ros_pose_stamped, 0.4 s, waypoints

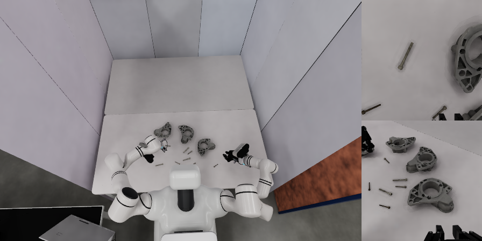R 321 -272 144, 48 47 -74, 67 -74 -4, 20. L 412 133 76, 31 -10 -95, 77 62 18, 19. Camera -110 17 1386, 48 -1 -88, -3 -100 -1
right_pose: {position: {x: 0.3205, y: -0.2722, z: 0.1441}, orientation: {x: -0.874, y: -0.328, z: -0.328, w: 0.145}}
right_gripper: {position: 0.0200}
left_pose: {position: {x: 0.4116, y: 0.1328, z: 0.0756}, orientation: {x: 0.438, y: 0.884, z: 0.024, w: 0.163}}
left_gripper: {position: 0.0193}

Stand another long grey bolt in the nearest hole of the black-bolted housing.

right_pose: {position: {x: 0.3205, y: -0.2722, z: 0.1441}, orientation: {x: -0.874, y: -0.327, z: -0.328, w: 0.145}}
right_gripper: {position: 0.0198}
left_pose: {position: {x: 0.3367, y: 0.1054, z: 0.0699}, orientation: {x: 0.608, y: 0.790, z: 0.068, w: -0.044}}
left_gripper: {position: 0.0198}
